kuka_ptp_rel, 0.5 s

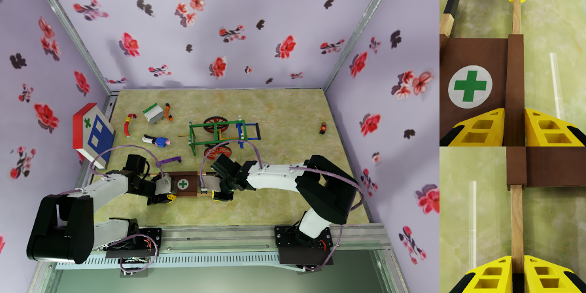R joints 57 97 48 -18 -17 -32, 160 12 26, -2 48 -88, 100 2 -2, 10. L joints -6 73 22 -32 45 80, 157 174 34, 2 -71 -70, -100 -3 0, 17. Camera -106 -5 847, 50 -1 -86, -1 -100 0

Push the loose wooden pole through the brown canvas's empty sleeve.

R: PTP_REL {A1 1.60, A2 2.48, A3 3.04, A4 -0.14, A5 0.69, A6 1.51}
R: GRIP(7.1)
L: PTP_REL {A1 0.00, A2 0.17, A3 0.00, A4 0.03, A5 0.00, A6 0.00}
L: GRIP(14.2)
